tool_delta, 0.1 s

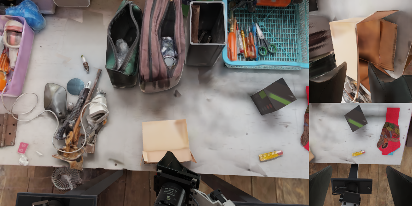R 367 325 71, 1 88 47, 100 1 -3, 87. L 31 572 -42, 36 72 59, -3 64 -77, 34. Camera 692, -2 98 19, 100 2 0

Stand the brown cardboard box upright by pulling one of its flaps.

L498501501499500500499
